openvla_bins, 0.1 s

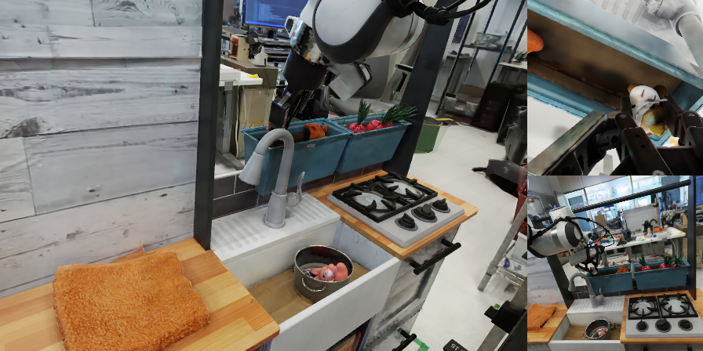R 33 -94 697, -31 69 65, -48 48 -74, 35. Camera 519, 13 -89 -44

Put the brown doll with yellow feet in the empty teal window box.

128 130 129 128 128 128 0
